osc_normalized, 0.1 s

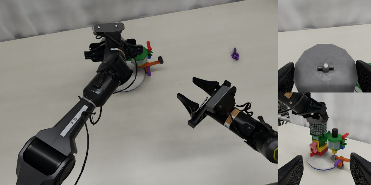R 338 -176 214, 76 63 -17, 64 -77 0, 60. L 522 20 197, 75 2 -66, 1 -100 -1, 80. Camera -6 9 986, 42 -5 -91, -13 -99 0

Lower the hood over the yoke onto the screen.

[0.000, 0.000, 0.000, 0.000, 0.000, 0.000, -0.22, 0.001, 0.001, -0.009, 0.000, 0.000, 0.000, 0.22]
